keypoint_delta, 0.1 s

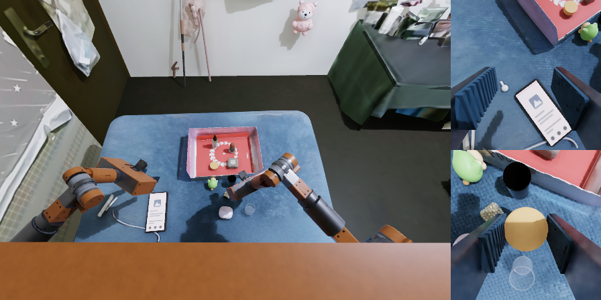R 74 777 334, -17 93 32, 88 0 47, 37. L -269 702 344, 27 86 43, 85 0 -53, 52. Base. Head 0 57. Camera 857, 1 84 54, 100 -1 0

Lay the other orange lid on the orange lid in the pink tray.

R464503541532500517467500482 L500500500504500498496500503 B500500500 E500499
